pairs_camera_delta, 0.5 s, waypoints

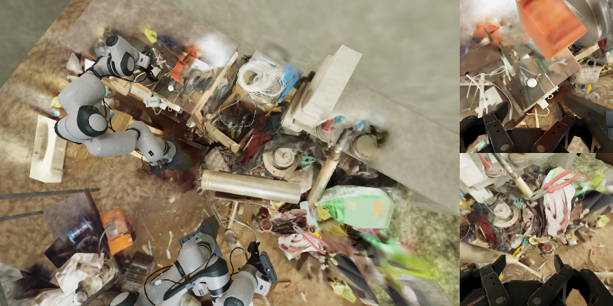R 164 499 941, 44 -6 90, 40 90 -14, 89. L -494 -516 1228, 20 6 98, 40 91 -14, 89. Camera 1394, 0 -14 -99

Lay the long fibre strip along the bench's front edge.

L: position x=-127 y=-145 z=+97 rotation rx=-3.2 ry=-8.1 rz=+2.6
